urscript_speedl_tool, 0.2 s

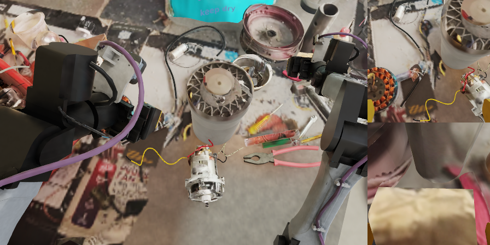R 380 757 574, 7 64 76, 99 1 -10, 86. L -104 465 276, 36 70 61, 86 0 -51, 84. Camera 784, -1 90 44, 100 2 0

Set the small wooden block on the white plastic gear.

speedl(in_tool([-0.002, 0.000, 0.022, 0.00, 0.00, 0.00]), a=5) # right
rq_move(18) # right
speedl(in_tool([0.000, 0.000, 0.000, 0.00, 0.00, 0.00]), a=5) # left
rq_move(24) # left
